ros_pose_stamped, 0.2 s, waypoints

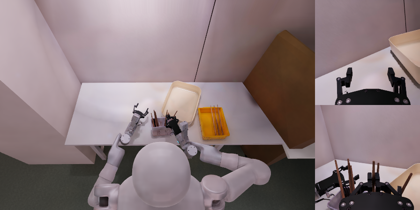R 464 -72 223, 89 45 12, 46 -88 -11, 5. L 588 97 137, 90 -43 8, -39 -88 -26, 69. Camera -81 16 1206, 54 -2 -84, -4 -100 0
right_pose: {position: {x: 0.4644, y: -0.0718, z: 0.2234}, orientation: {x: -0.652, y: -0.117, z: -0.719, w: 0.212}}
right_gripper: {position: 0.0055}
left_pose: {position: {x: 0.5877, y: 0.0972, z: 0.1374}, orientation: {x: 0.638, y: -0.234, z: 0.731, w: 0.066}}
left_gripper: {position: 0.0694}

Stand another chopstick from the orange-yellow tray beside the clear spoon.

right_pose: {position: {x: 0.4627, y: -0.0790, z: 0.2268}, orientation: {x: -0.652, y: -0.121, z: -0.716, w: 0.219}}
right_gripper: {position: 0.0240}
